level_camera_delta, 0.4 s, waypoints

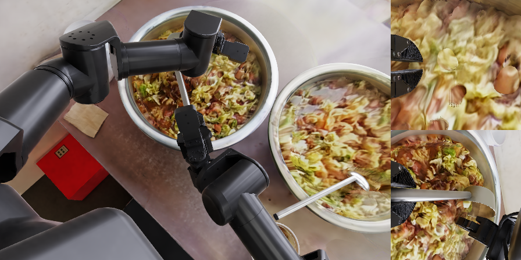R -17 762 262, -12 66 75, 96 -10 25, 19. L 30 856 512, 3 96 29, -29 29 -91, 11. Camera 962, 0 96 28, 100 0 0

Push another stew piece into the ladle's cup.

R501499501500500500481 L464497512508492513501
